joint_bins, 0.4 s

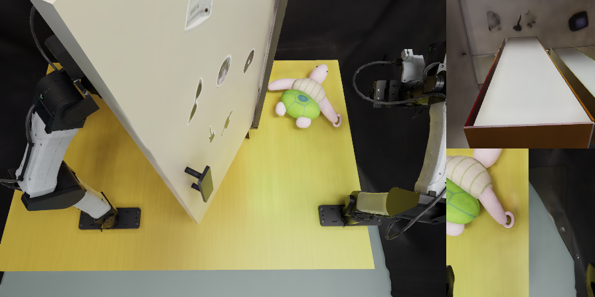R joints -12 77 99 -84 -7 -11, 278 -440 306, 48 2 -88, 1 -100 -2, 98. L joints -51 93 138 -47 -43 0, 315 198 591, 99 -13 -2, -13 -99 -2, 37. Camera -154 16 1014, 37 0 -93, -1 -100 -1

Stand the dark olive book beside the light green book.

128 128 128 128 128 128 255 140 123 103 151 135 129 0
